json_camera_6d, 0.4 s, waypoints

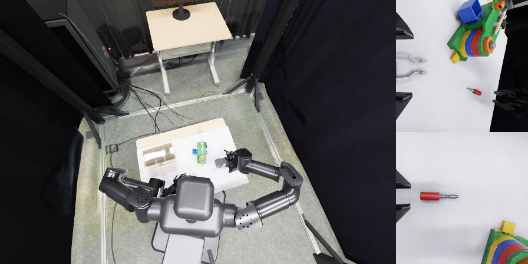R 214 245 1207, -15 41 90, -29 -89 36, 18. L -71 347 1172, 64 -27 72, 63 72 -29, 70. Camera 1294, 2 -38 -92
{"right": {"position": [0.214, 0.245, 1.207], "rotation": [-0.946, 0.203, -0.252, -0.287, -0.888, 0.359], "gripper": 0.018}, "left": {"position": [-0.071, 0.347, 1.172], "rotation": [0.441, -0.635, -0.634, 0.629, 0.723, -0.286], "gripper": 0.070}}

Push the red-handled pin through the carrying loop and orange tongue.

{"right": {"position": [0.214, 0.245, 1.207], "rotation": [-0.945, 0.205, -0.253, -0.289, -0.887, 0.359], "gripper": 0.018}, "left": {"position": [-0.072, 0.352, 1.172], "rotation": [0.439, -0.638, -0.633, 0.635, 0.718, -0.283], "gripper": 0.070}}
